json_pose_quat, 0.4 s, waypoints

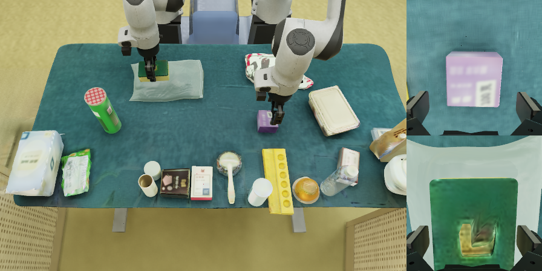R 395 -250 86, -1 0 -100, -100 -4 1, 85. L 580 173 95, 0 0 -100, -100 3 0, 85. Camera 1098 -63 943, -45 0 -89, 0 100 0
{"right": {"position": [0.395, -0.250, 0.086], "rotation": [0.004, 0.720, -0.694, -0.001], "gripper": 0.085}, "left": {"position": [0.580, 0.173, 0.095], "rotation": [0.001, -0.698, 0.716, 0.001], "gripper": 0.085}}

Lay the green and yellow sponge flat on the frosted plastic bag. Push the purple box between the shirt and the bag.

{"right": {"position": [0.395, -0.250, 0.151], "rotation": [0.005, 0.720, -0.694, -0.001]}, "left": {"position": [0.579, 0.170, 0.038], "rotation": [0.001, -0.698, 0.717, 0.001]}}
